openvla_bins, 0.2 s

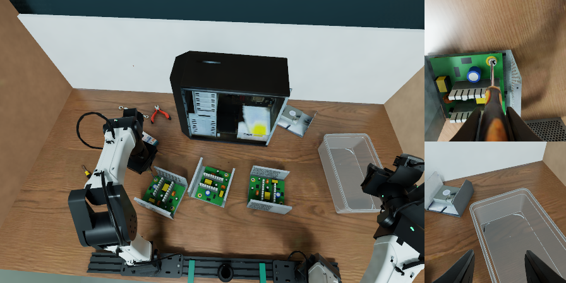R 473 80 625, 28 -50 82, 94 32 -13, 39. L -235 90 789, 0 52 86, 45 -76 46, 19. Camera 870, 0 -50 -87

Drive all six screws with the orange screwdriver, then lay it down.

128 128 128 128 128 128 109 128 129 129 128 128 128 0
